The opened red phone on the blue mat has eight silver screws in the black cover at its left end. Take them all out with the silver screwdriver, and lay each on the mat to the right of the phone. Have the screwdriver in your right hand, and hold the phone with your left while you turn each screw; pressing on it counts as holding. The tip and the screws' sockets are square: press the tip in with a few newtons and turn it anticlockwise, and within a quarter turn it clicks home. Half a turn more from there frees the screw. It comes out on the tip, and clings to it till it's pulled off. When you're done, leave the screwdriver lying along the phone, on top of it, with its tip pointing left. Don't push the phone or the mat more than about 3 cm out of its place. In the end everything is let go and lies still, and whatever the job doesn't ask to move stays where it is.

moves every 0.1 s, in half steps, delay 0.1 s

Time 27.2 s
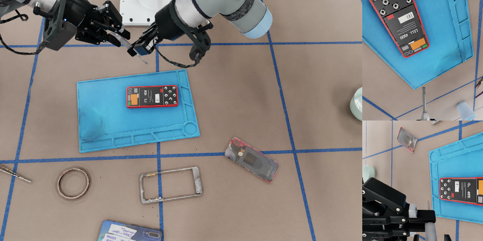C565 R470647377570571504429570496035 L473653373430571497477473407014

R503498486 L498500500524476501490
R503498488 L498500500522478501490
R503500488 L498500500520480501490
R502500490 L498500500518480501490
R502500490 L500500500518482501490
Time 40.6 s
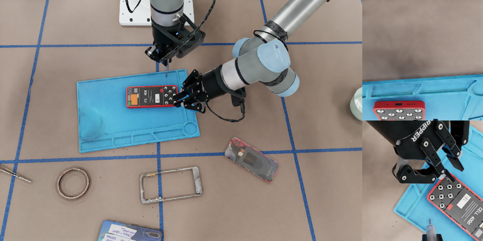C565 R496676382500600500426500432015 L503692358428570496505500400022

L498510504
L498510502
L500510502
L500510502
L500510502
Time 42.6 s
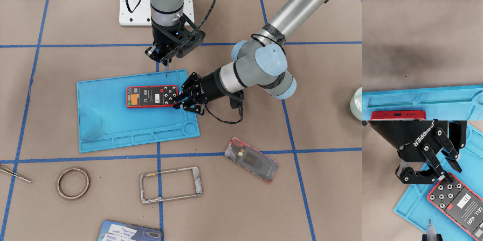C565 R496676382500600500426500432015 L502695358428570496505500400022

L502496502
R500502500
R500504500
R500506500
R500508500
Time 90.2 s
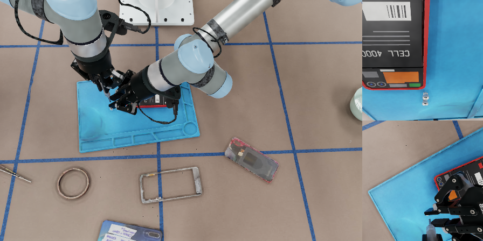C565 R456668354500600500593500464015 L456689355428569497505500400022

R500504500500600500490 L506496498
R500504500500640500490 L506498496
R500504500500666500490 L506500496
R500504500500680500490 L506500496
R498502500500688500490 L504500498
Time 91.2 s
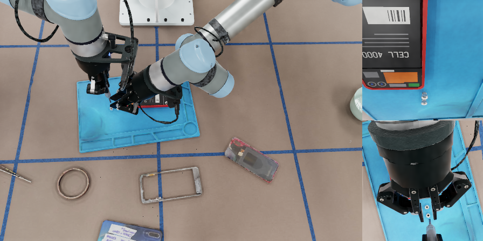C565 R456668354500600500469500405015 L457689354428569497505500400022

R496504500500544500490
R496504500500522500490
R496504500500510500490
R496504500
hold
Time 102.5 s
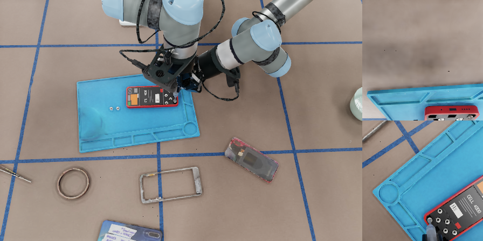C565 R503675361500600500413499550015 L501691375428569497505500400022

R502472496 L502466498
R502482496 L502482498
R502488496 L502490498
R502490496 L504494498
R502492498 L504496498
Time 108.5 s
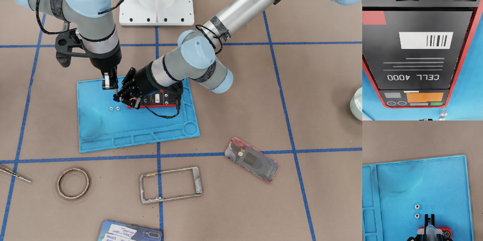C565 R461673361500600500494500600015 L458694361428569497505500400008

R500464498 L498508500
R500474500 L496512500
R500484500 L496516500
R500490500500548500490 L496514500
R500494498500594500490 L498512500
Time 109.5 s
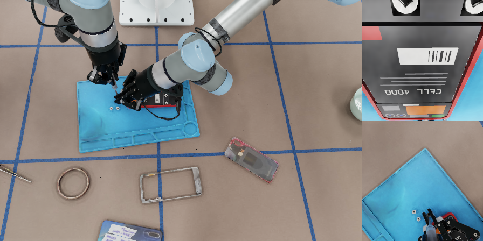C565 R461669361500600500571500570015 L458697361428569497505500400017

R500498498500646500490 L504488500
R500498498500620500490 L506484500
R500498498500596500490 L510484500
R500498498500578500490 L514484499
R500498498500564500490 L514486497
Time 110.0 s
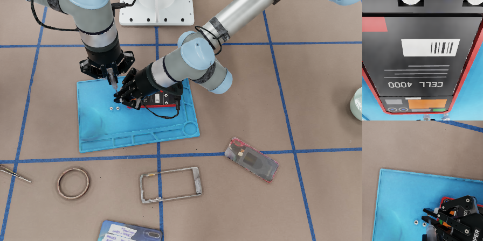C565 R461669361500600500598500519015 L458695361428569497505500400015

R500498498500554500490 L514486497500498498507
R498500498500546500490 L512488497500498498507
R498500498500540500490 L512488497500498498507
R498500498500536500490 L512488497500498500507
R498500498500532500490 L510490496
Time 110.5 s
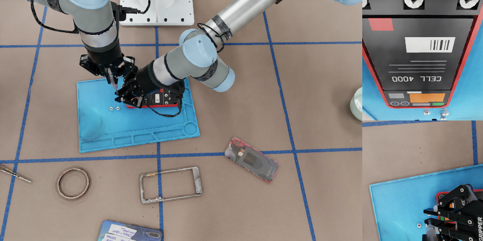C565 R461669361500600500600500493015 L460693361428569496505500400022

R500500498500530500490 L510490496
R500500498500526500490 L510492496
R500500498500524500490 L510492496
R500498498500524500490 L510492496
R500498498500522500490 L510494496
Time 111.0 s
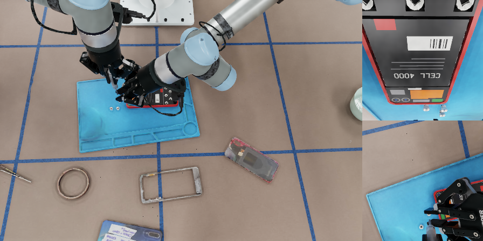C565 R461669361500600500598500479015 L460692361428569496506500400022

R500498498500522500490 L510494496
R500498498500522500490 L508494496
R498498500500522500490 L508492496
R498500500500522500490 L508492496
R498500500500522500490 L510492496
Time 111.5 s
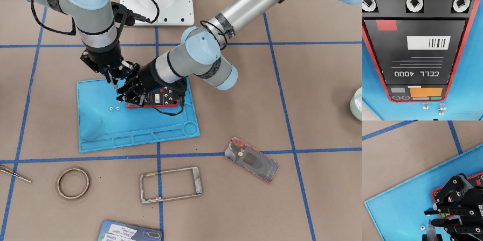C565 R461669361500600500595500468015 L461691361428569496506500400022

R498500498500520500490 L508494496
R498500498500560500490 L508496498
R500498498498602500490 L506498498
R500498498498642500490 L506498498
R498500498498668500490 L506500496
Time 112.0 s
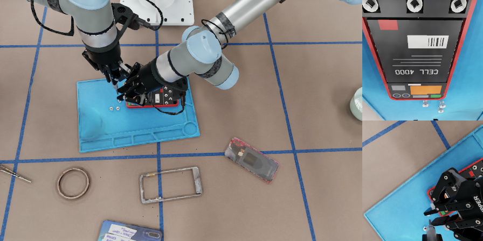C565 R461669360500600500580500441015 L461690361428569496506500400022

R498500500500682500490 L506500496
R500500500500690500490 L504500498
R498500502500696500490
R500500502500702500490
R498500500500660500490
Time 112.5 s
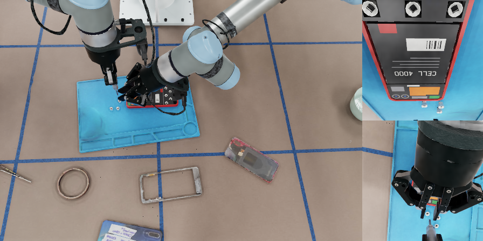C565 R461668360500600500505500400015 L462690361428569496506500400022

R498500500500620500490
R498500500500580500490
R498500500500544500490
R498500500500522500490
R498500500500510500490 L548508494
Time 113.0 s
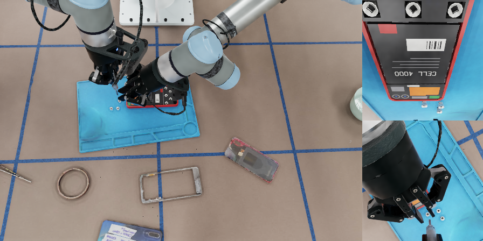C565 R461668361500600500455500411015 L462690361428569496506500400022

L661522489
L769526490
L745520491
L738512499
L662504501
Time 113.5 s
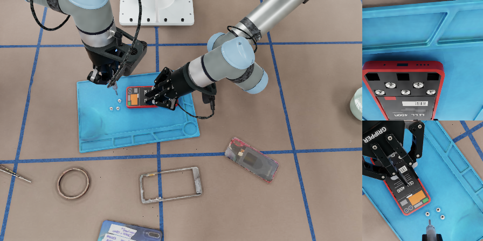C565 R460669361500600500453500411015 L492693360428569496506500400022

L604500503
L558498503
L528498501
L512498501
L506498500
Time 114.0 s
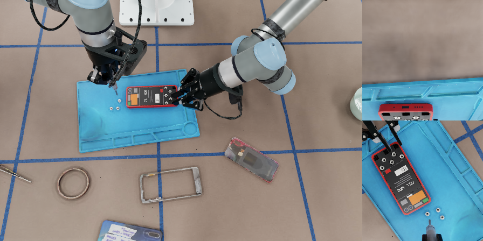C565 R460668361500600500455500411015 L502693360428569496506500400022

hold
hold
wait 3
R510504500500502500490
R532510503500512500490
R568520509500524500490
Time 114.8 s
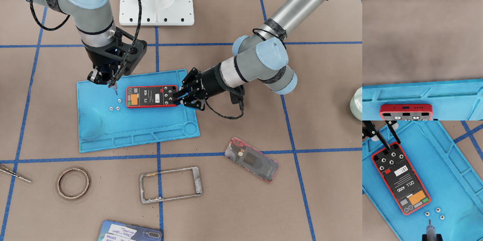C565 R461669360500600500454500411015 L503693360428569496506500400022

R607530519500538500490
R641536528500550500490
R665538537500558500490
R676536544500562500490
R674532548500560500490
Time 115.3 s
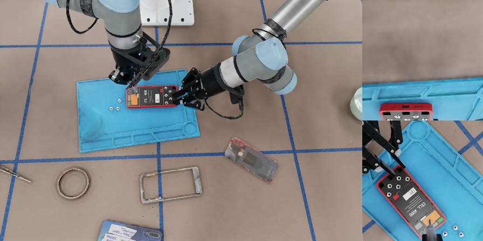C565 R479673364500600500434500425015 L502693360428569496506500400022

R654526547500554500490
R620518541500542500490
R581510530500528500490
R549506520500516500490
R528504511500508500490
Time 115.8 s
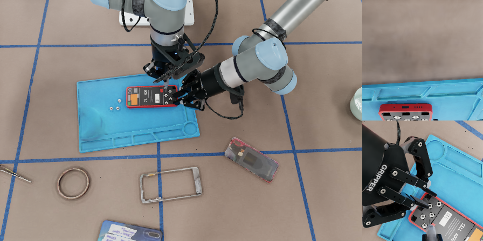C565 R498676369500600501419500442015 L502693360428569496506500400022

R514502507
R506502504
R502500502
hold
R496500498
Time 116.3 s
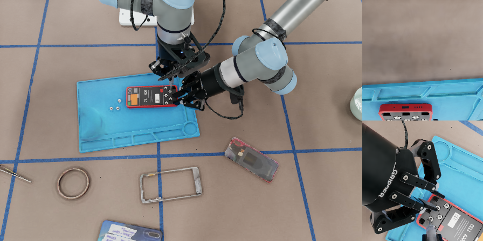C565 R500677370500600501417500444015 L502693360428569496506500400022

R496500498
R496500498
R496500498
R496500498
R496500498
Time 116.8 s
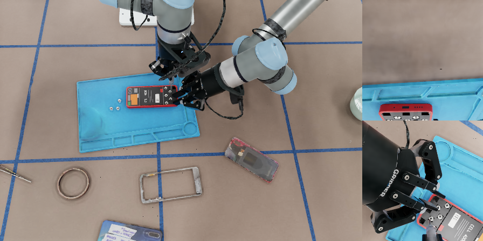C565 R500677370500600501418500443015 L502693360428569496506500400022

R496500498
hold
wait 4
L498504500
R500502500 L498506500
R500504500 L498508500
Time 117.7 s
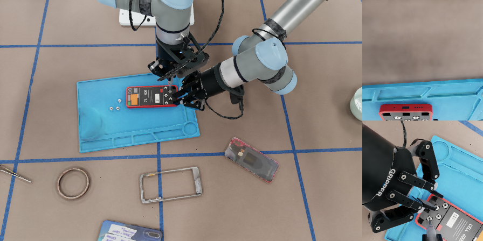C565 R499677370500600501418500443015 L502693360428569496506500400022

R500504500 L498508498
R500506500 L496508498
R500506500500498500490 L498508498
R500506500 L498506498
R498506500 L498504500
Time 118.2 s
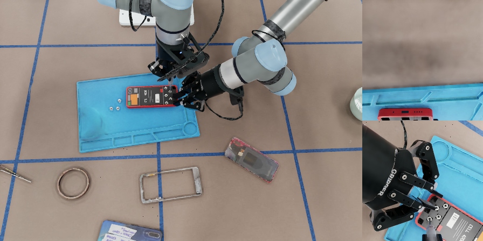C565 R500677370500600500418500443015 L503695360428569496506501400022

R498508500 L498502500
R498508502 L496502500
R498508502
R498508502500496500490 L498504500
R498508502500492500490 L498504500
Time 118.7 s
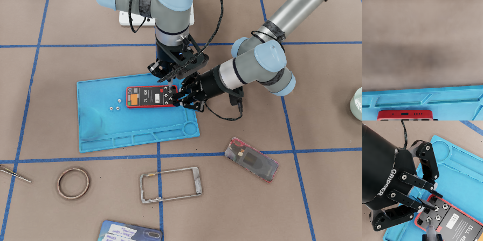C565 R499678370500600500418500443015 L502695360428569496506500400022

R500506502500486500490
R500506502500484500490
R500506502500482500490 L502504500
R500506502500480500490 L502504500
R500504502500484500490 L504504500
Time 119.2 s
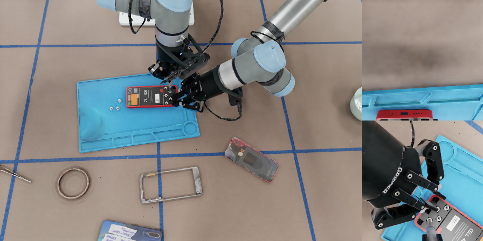C565 R499679370500600500423500437015 L502695360428569496506500400022

R500502502500490500490 L504504500
R500502500500494500490 L504504500
L504504500
L504504500
L504504500
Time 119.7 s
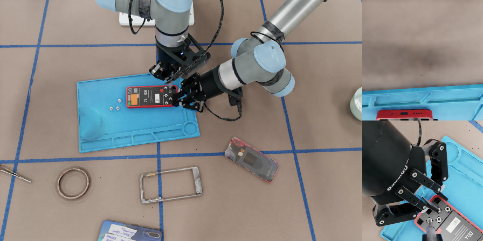C565 R499679370500600500426500433015 L502695360428569496506500400022

L504504500
L504504500
R498502502500468500490 L504504500
R498502502500434500490 L504504500
R498502500500402500490 L504504500
R496500500500382502490 L504504500
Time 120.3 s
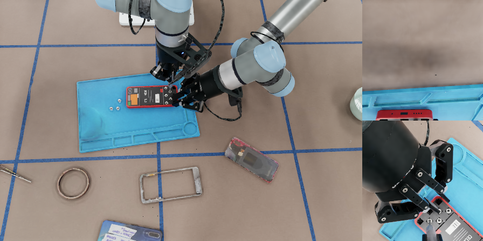C565 R499679370500600500438500422015 L502695360428569496506500400022

R496500500500372502490 L504504500
R494500500500366502490 L504504500
R494500500500364502490 L504504500
R494500498500364502490 L504504500
R496500498500352500490 L504504500
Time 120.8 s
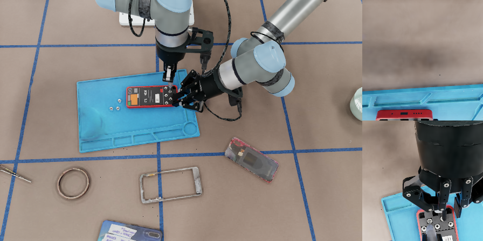C565 R499679370500600500510500400015 L502695360428569496506500400022

R496500498500340500490 L504504500
R496500498500330500490 L504504500
R496500496500322500490 L504504500
R496500496500318502490 L504504500
R496500496500316502490 L504504500
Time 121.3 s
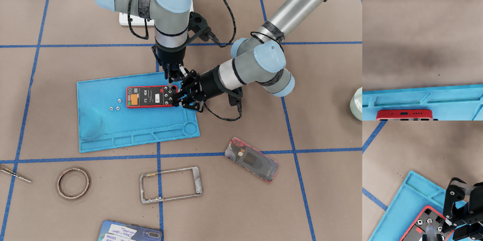C565 R499679370500600500576500435015 L502695360428569496506500400022

R498500496500312502490 L504504500
R498500498500308502490 L504504500
R500500498500304502490 L504504500
R500500498500300502490 L504504500
R500500498500298500490 L504504500
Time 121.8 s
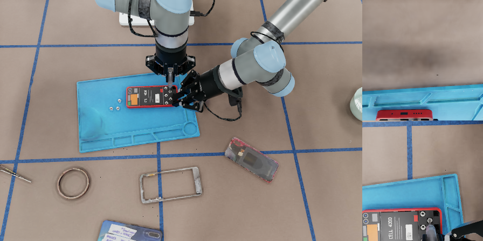C565 R499679369500600500598500519015 L502695360428569496506500400022

R500500498500294500490 L504504500
R500500498500318500490 L504504500
R502498498500342500490 L504504500
R502498498500348500490 L504504500
R502498500500352502490 L504504500
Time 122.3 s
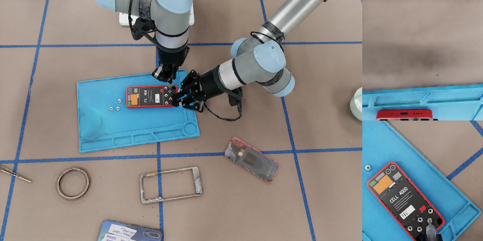C565 R499679369500600500548500588015 L502695360428569496506500400022

R502498500500354502490 L504504500
R502498500500354500490 L504504500
R502496500500354500490 L504504500
R502496500500354500490 L504504500
R502496502500354500490 L504504500
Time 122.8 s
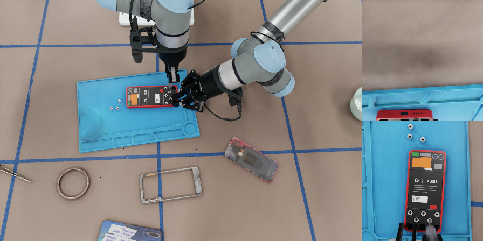C565 R499678369500600501473499596015 L502695360428569496506500400022

R502496502500352500490 L504504500
R502494502500372500490 L504504500
R502490502500390500490 L504504500
R502472502500424500490 L504478500
R502452502500454500490 L504452500
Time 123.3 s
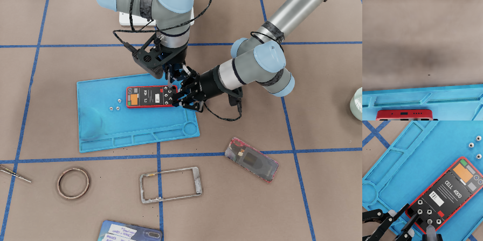C565 R499678369499600501419499558015 L502695360428569496506500400022

R504456500500474500490 L504454500
R504462498500488498490 L504460498
R504474498 L504474498
R504484498 L504486498
R504488498 L504492498
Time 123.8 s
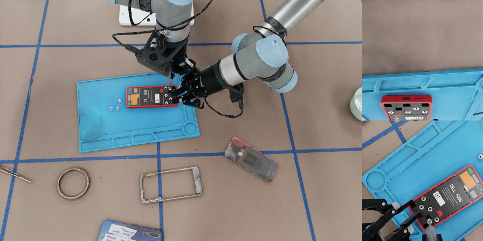C565 R499673370500600501413499549015 L502690360428569496506500400022

R502492498 L504496498
R502492498
R502494500
hold
hold
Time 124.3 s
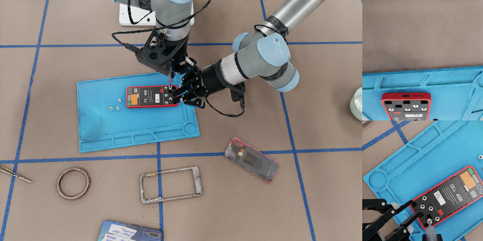C565 R500672369500600501413500549015 L502689360428569496506500400022

hold
hold
hold
R494504498500504500490
R478508493500514500490
R453512486500532500490
